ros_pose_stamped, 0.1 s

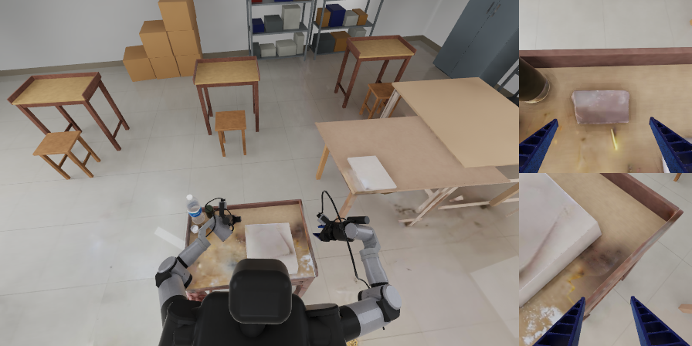R 467 -321 144, 41 52 -75, 79 -61 0, 51. L 567 178 86, 63 0 -78, 7 -100 6, 103. Camera -55 -30 1303, 62 2 -78, 1 -100 -1
right_pose: {position: {x: 0.4669, y: -0.3212, z: 0.1443}, orientation: {x: -0.840, y: -0.410, z: -0.319, w: 0.156}}
right_gripper: {position: 0.0513}
left_pose: {position: {x: 0.5674, y: 0.1780, z: 0.0857}, orientation: {x: 0.942, y: 0.044, z: 0.333, w: 0.015}}
left_gripper: {position: 0.1030}

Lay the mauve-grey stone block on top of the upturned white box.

right_gripper: {position: 0.0519}
left_pose: {position: {x: 0.5724, y: 0.1808, z: 0.0837}, orientation: {x: 0.944, y: 0.034, z: 0.329, w: -0.001}}
left_gripper: {position: 0.1028}
